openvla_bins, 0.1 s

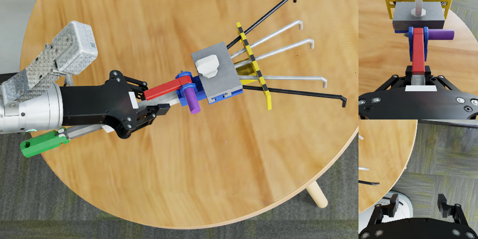R 270 -39 573, 27 10 96, 96 -14 -25, 57. L -30 -23 708, 88 -5 47, 28 86 -43, 14. Camera 715, -29 -29 -91

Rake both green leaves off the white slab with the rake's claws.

128 128 128 128 128 128 212 125 121 126 122 122 118 0
